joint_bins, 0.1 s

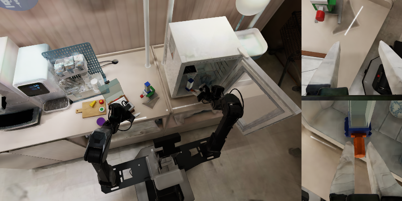R joints -22 112 -33 -40 38 -31, 404 -378 107, 78 34 -53, 41 -91 2, 15. L joints -23 106 -50 -17 -32 25, 349 81 172, 37 -73 -57, -90 -45 -1, 55. Camera -51 93 1136, 41 -12 -90, -28 -96 0

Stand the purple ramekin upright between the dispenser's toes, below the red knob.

134 134 122 126 124 132 0 128 128 128 128 128 128 145
